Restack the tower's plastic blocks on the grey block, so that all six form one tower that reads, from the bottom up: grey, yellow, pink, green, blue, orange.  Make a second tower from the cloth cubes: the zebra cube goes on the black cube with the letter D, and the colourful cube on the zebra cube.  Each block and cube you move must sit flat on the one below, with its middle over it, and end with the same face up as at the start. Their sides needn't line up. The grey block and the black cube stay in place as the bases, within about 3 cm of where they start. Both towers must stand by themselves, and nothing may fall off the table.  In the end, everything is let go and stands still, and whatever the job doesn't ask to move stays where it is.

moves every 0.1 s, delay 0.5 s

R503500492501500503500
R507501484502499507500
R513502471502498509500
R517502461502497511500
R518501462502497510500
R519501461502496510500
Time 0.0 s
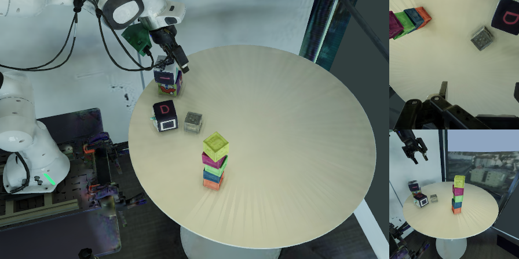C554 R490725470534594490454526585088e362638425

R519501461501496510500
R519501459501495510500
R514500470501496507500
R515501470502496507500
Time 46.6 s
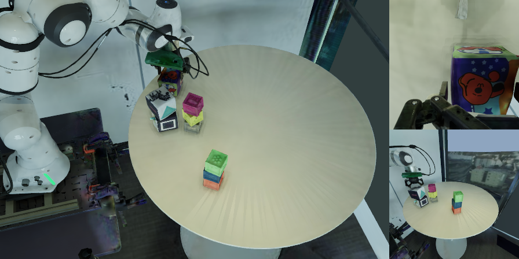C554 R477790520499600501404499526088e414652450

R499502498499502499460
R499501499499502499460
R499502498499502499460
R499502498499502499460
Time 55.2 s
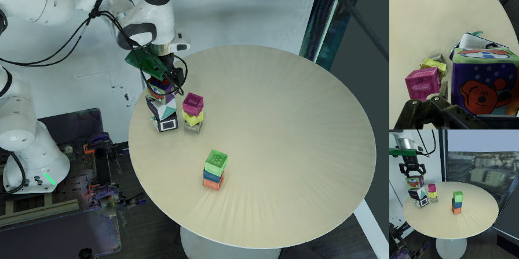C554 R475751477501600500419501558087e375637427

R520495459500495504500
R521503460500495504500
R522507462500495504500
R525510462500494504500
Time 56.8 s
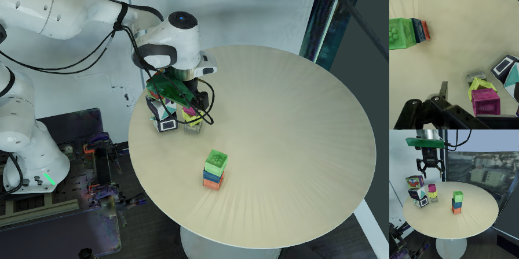C554 R495746443501600499416501554087e383637424

R525509472501495501500
R526510470501495501500
R526510471501496501500
R527510471501496500500
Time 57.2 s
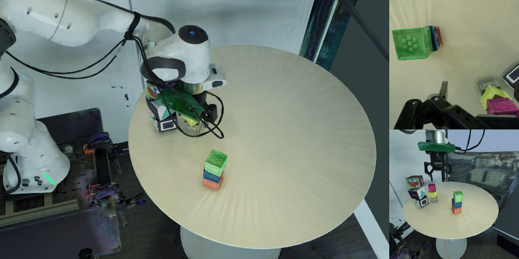C554 R501750434501600499415501553087e390638424

R525510473501496500500
R519507482502496501500
R517506486502496501500
R515504489502497501500
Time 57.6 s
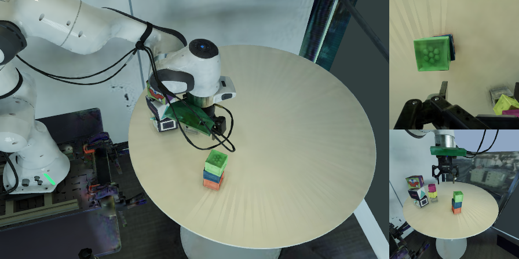C554 R507753425500600499414501551087e396640423

R514504489502497500500
R513503490503497500500
R512503490503497500500
R511503491503497500500
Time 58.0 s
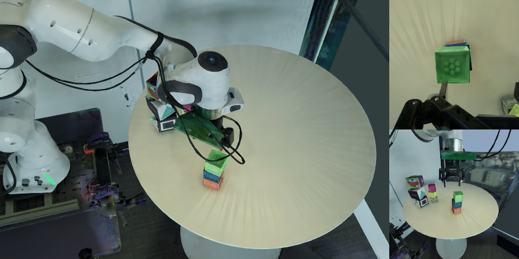C554 R512756418500600498413501549087e401642423

R511503492503497500500
R511503493502498500500
R510502494502498501500
R508501496502498501500
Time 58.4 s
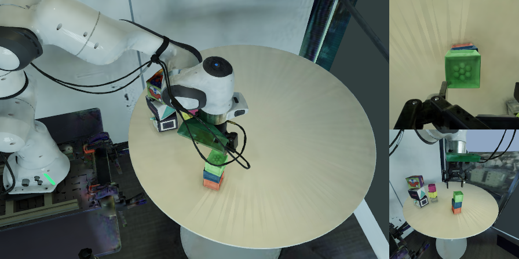C554 R514757415500600498412501548087e404643422

R506500498503498501500
R505499499503498501500
R504498499503498500500
R503498499503498500500
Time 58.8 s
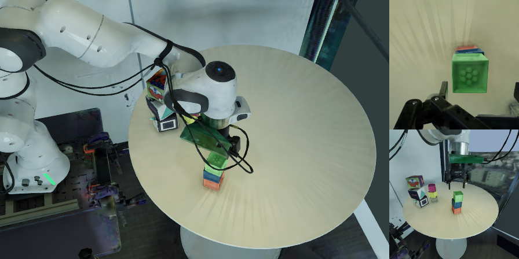C554 R516759412500600498412501548087e406644422

R502498499
hold
hold
R499500502
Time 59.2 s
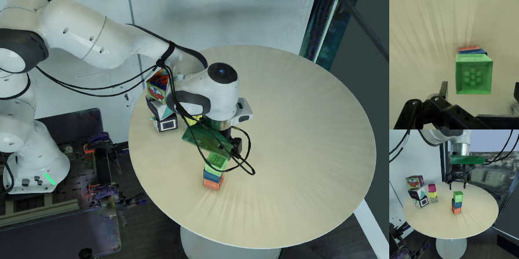C554 R517759412500600498412501548087e407644422

R498500502
R498500502
R498500502
R498499501
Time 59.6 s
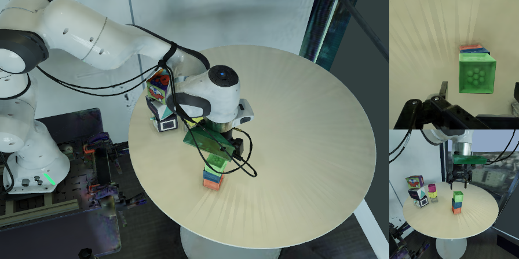C554 R518758411501600500411501546087e407644422

hold
hold
hold
hold
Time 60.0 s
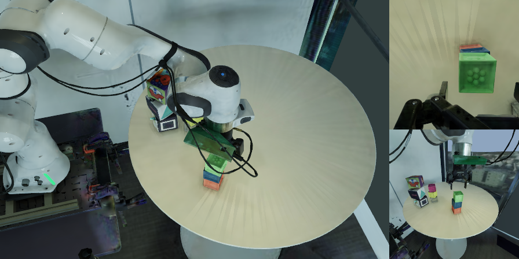C554 R517759412500600500411500546087e408644422

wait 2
R500509500
R501518499500499500500
R501528499
R501535499
R503535499
R503532499
R503524499
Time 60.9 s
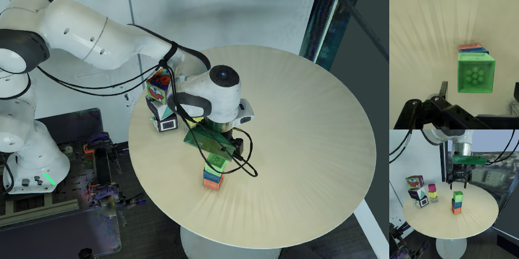C554 R517759412500600500411499546087e409645422

R503518499500499497500
R503511499500499497460
R503507500500499497460
R503505500500499497460
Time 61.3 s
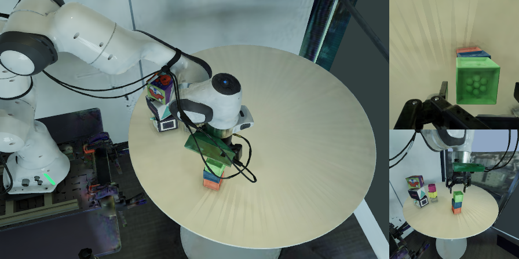C554 R517768412497600500411497546087e412646422

R503504500500499497460
R503504500500499497460
R503504500500499497460
R501504500500499497460
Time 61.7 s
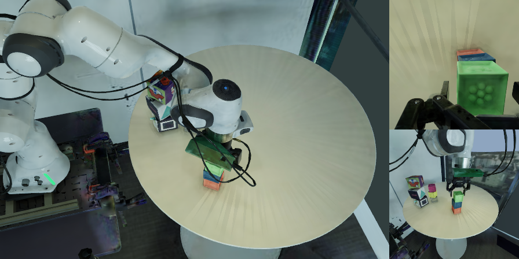C554 R517771412497600500411497546075e414648422

R500504500500499498460
R500503500500499498460
R500503500
R500503500
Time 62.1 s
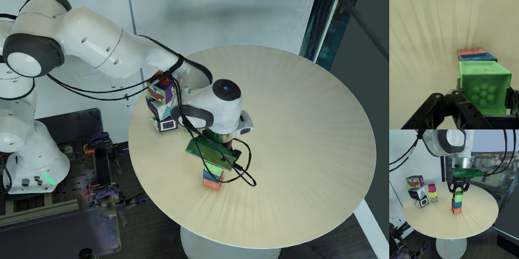C554 R517771412498600500411498546050e414648422

R499503500
R499503500
R499494501500501500490
R499485502500503500490
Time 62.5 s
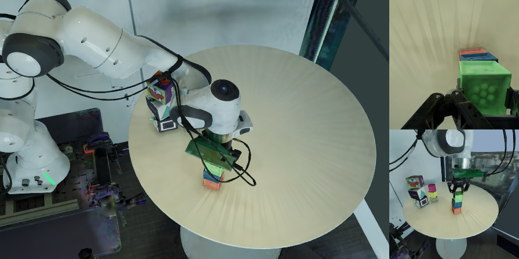C554 R518772411499600500411499545050e414648422

R495475513500508500490
R492465523500514500490
R487463536500518501490
R480464544500520502490
R476469545500520502490
R474475544499520503490
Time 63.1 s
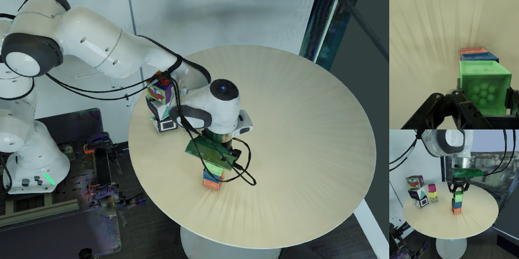C554 R518770412500600500411500546050e413647423

R473478543499520503490
R474480540498520503490
R474481540498520503490
R475481539498520503490
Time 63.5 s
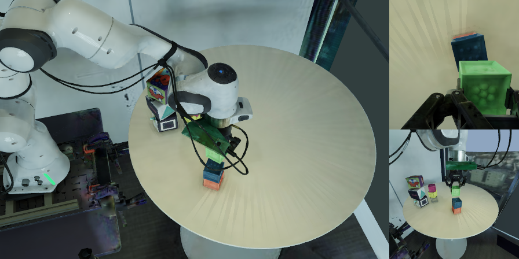C554 R518762423502600501420501560050e408645424

R475481538497520503490
R475481538497520503490
R475480538497520502490
R476481537497520502490
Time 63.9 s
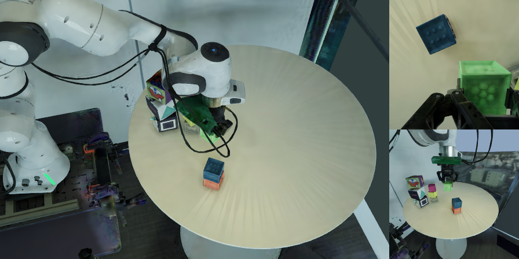C554 R513759438502600502433500574050e403642427

R477483534497519502490
R478485530497517503490
R480487524496515503490
R482488519496514503490
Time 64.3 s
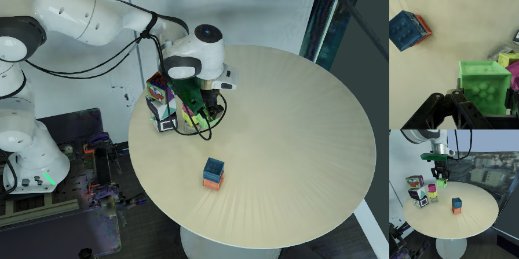C554 R509756452502600503447498585050e400641428

R485489513496511502490
R487492508496510502490
R489494504496509502490
R489496502496508502490
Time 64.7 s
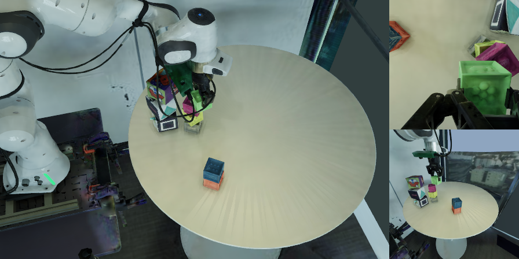C554 R505753464502600503461498592050e397641430

R490497502496507502490
R490498502496506502490
R491499503496506502490
R492499503496506501490
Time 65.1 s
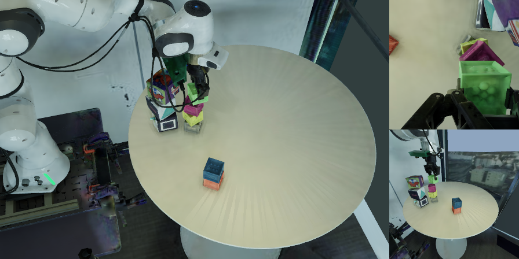C554 R503753469501600503469497595050e397641431

R493498501497505501490
R495498498497504501490
R497497497497503501490
R497496496497502501490
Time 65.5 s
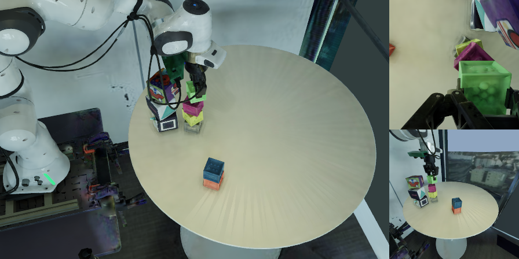C554 R502753471501600503474497596050e397641431

R498496496497502501490
R498496496497502501490
R497496496497502501490
R497496497
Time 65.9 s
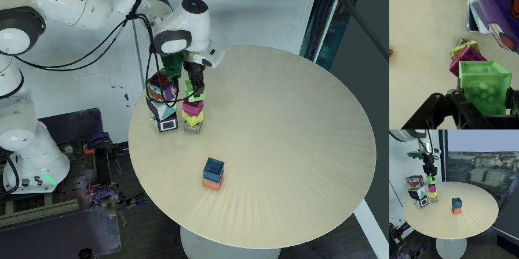C554 R501754472500600503476497597050e397641432

R498496499
R499496499
R500496500
R500497499
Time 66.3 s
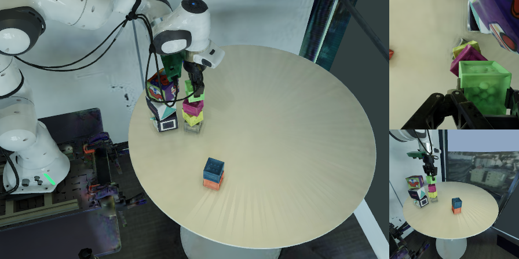C554 R501754472500600502477499597050e397641432

hold
hold
hold
hold
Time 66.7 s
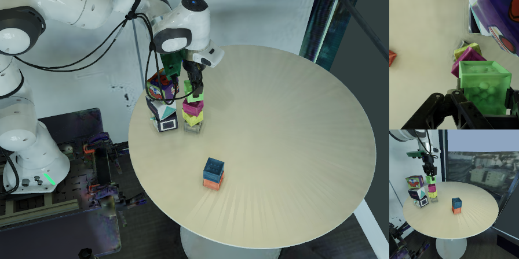C554 R500753472500600500478500598050e396640432

R501506500
R503512500
R503516500
R503520501
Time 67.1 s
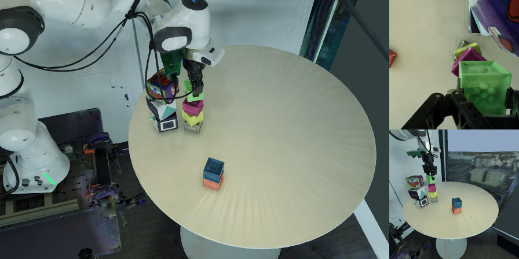C554 R500753471499600500478500598050e397641432

R503519501
R504518502
R505514502
R505512502
R505510502501500497538
R505509502501500497538
R505508502501500497538
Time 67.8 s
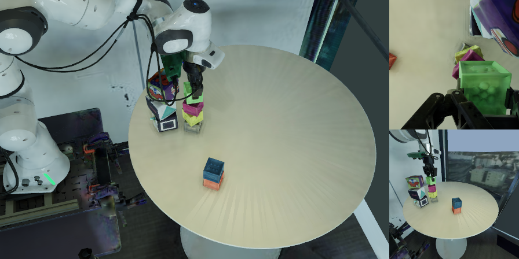C554 R499756471497600499478500598050e398641432

R505508502501500497531
R504508502501500498522
R502506501500500499513
R501503501
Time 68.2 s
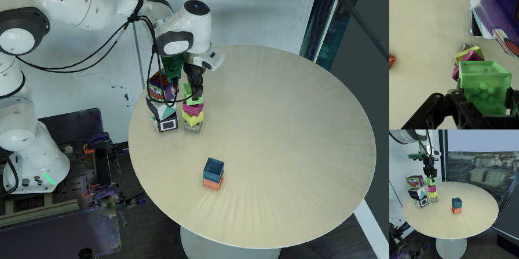C554 R499757471497600499478500598057e399641432

hold
hold
hold
hold
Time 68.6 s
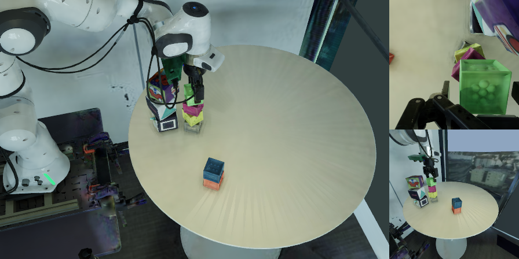C554 R500759472500600500478500598088e399641433

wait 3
R498488499
R496477498
R496463494500502500500
R496452491500504501500
R498456479500507502500
R501464469500509502500
R504482459500510502500
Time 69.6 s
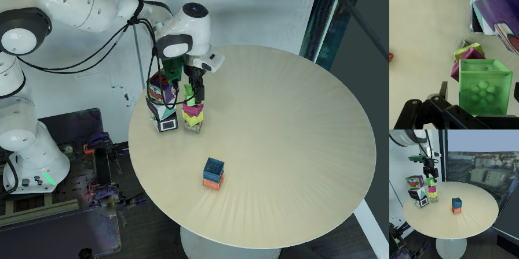C554 R501758472500600500478500598088e398641432

R505497454500511503500
R505505456500510503500
R504511457500510504500
R505515458500510503500
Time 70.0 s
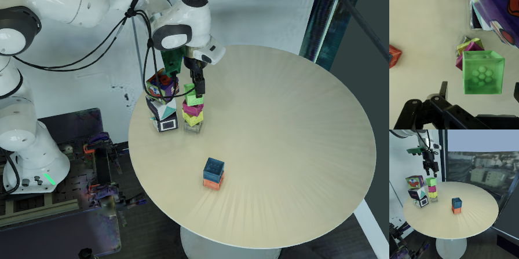C554 R502746468502600500483500599088e394640430

R506519458500511503500
R504516469500508502500
R507517469501508501500
R509517468501509501500
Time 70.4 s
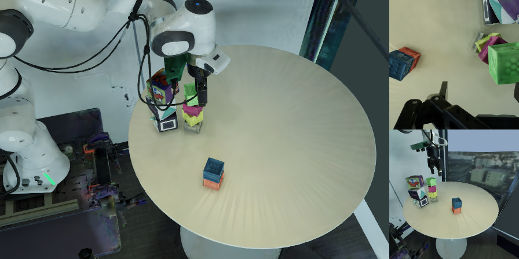C554 R506746453502600500495500600088e394639428

R511519463501510500500
R509516471501508500500
R510517470501509500500
R510518469501509500500
